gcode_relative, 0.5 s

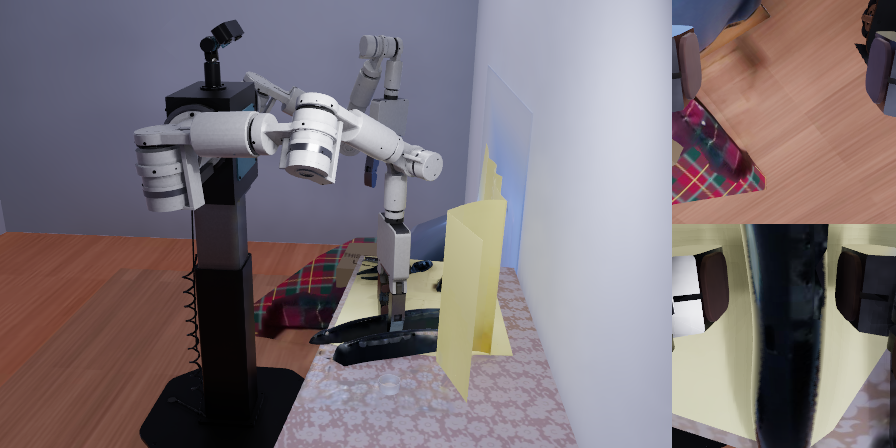R 497 -225 31, -1 1 -100, 28 -96 -1, 70. L 443 432 218, -8 -4 -100, -64 -77 8, 102. Camera 523 -1774 866, -10 93 -34, 99 11 0

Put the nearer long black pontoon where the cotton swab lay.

T1 G91 G1 X0.1 Y0.3 Z-4.9 A0.0 B0.0 C0.0 S73.8
